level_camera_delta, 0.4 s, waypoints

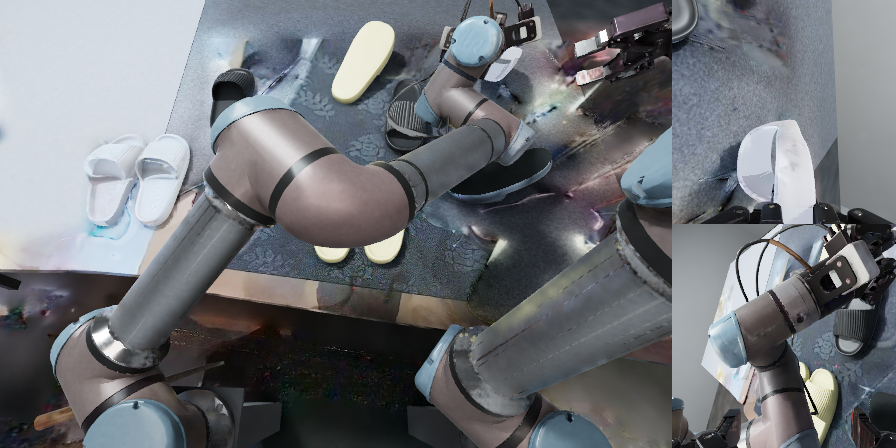R 387 408 484, -82 56 11, 57 79 22, 87. L 366 569 744, 46 57 68, 19 -81 55, 19. Camera 760, -1 90 44, 100 1 0

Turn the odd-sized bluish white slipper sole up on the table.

R500500500500500500501 L512532506508505511540
